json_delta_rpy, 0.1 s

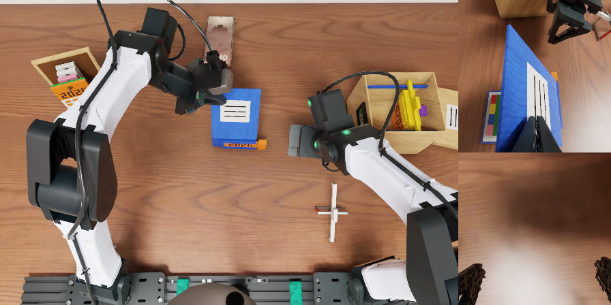R 322 -179 66, 39 -1 -92, -7 -100 -2, 93. L 372 39 173, -5 -75 -66, -100 7 0, 0. Camera 3 20 883, 34 0 -94, 0 -100 0

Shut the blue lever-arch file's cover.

{"left": {"position": {"x": 9.1, "y": -1.4, "z": -6.3}, "rotation": {"roll": 0.7, "pitch": 0.1, "yaw": 0.1}}}
